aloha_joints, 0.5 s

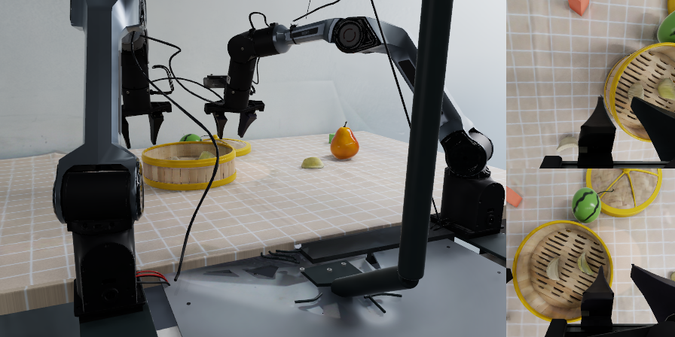R joints 34 129 -115 -13 61 36, 471 -38 98, 39 2 -92, 4 -100 0, 48. L joints -13 117 -100 0 61 -17, 461 180 98, 24 -6 -97, 4 -100 7, 49. Camera -547 330 293, 89 -37 -25, -39 -92 0
[-0.235, 2.041, -1.743, -0.009, 1.064, -0.299, 0.49, 0.599, 2.245, -2.011, -0.235, 1.062, 0.630, 0.48]

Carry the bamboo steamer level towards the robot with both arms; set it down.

[-0.235, 2.041, -1.743, -0.009, 1.064, -0.299, 0.50, 0.600, 2.248, -2.006, -0.253, 1.048, 0.641, 0.50]
